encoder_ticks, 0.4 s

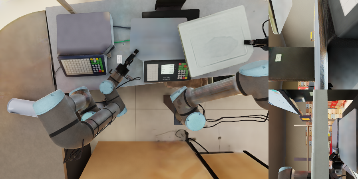R joints 30 -48 68 -17 -59 89, 442 -534 278, 3 100 4, 0 4 -100, 26. L joints 28 -86 153 -67 67 90, 414 43 141, 79 -62 -1, -1 0 -100, 17. Camera 274 35 1255, -8 2 -100, 0 -100 -2
2385,1497,2826,1856,1376,3056,26,2371,1072,3788,1285,2806,3073,17

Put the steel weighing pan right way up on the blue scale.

2385,1497,2826,1856,1376,3056,0,2371,1056,3787,1302,2806,3073,0
